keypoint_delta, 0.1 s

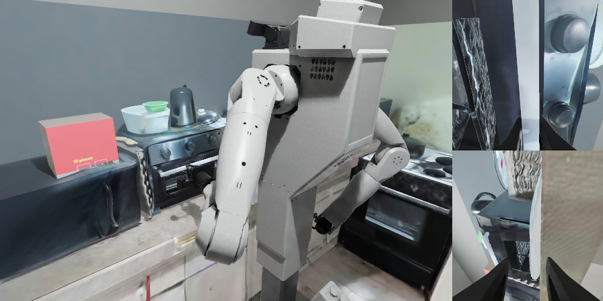R 303 715 1209, -76 -31 57, -25 95 19, 35. L -163 473 1081, -63 -17 76, 11 -99 -13, 15. Camera 708, 0 34 94, 100 0 0

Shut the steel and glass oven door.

R500499502501497500499505501 L494495508501488497498514501
